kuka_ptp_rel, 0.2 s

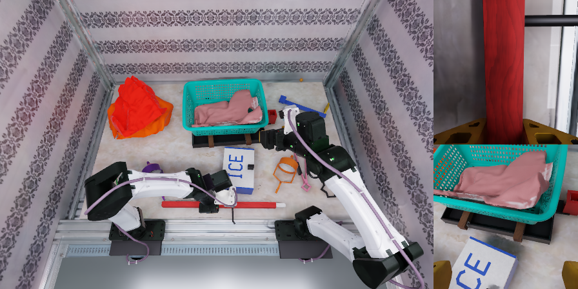R joints 24 52 58 -42 -3 10, 263 -180 283, 73 37 -58, 34 -93 -17, 74. L joints -70 91 49 -36 5 20, 90 21 40, -1 -23 -97, -100 0 1, 20. Camera -164 -4 945, 50 2 -87, 0 -100 -2

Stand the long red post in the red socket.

R: PTP_REL {A1 0.84, A2 2.63, A3 3.37, A4 2.44, A5 3.21, A6 2.89}
R: GRIP(73.3)
L: PTP_REL {A1 0.56, A2 -1.73, A3 2.04, A4 -3.41, A5 1.23, A6 -1.43}
L: GRIP(0.0)
